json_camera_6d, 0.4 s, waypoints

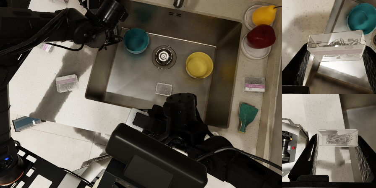R -11 74 574, -64 -14 75, 37 -92 15, 48. L -121 -198 676, -5 -31 95, 99 -11 1, 71. Camera 903, 0 -16 -99
{"right": {"position": [-0.011, 0.074, 0.574], "rotation": [-0.666, -0.377, -0.643, 0.374, -0.915, 0.149], "gripper": 0.048}, "left": {"position": [-0.121, -0.198, 0.676], "rotation": [-0.103, -0.944, -0.312, 0.994, -0.112, 0.013], "gripper": 0.071}}

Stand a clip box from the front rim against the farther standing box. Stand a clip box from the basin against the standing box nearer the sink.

{"right": {"position": [-0.011, 0.075, 0.574], "rotation": [-0.666, -0.377, -0.643, 0.374, -0.915, 0.149], "gripper": 0.037}, "left": {"position": [-0.175, -0.235, 0.673], "rotation": [0.109, -0.749, -0.654, 0.994, 0.092, 0.060], "gripper": 0.055}}
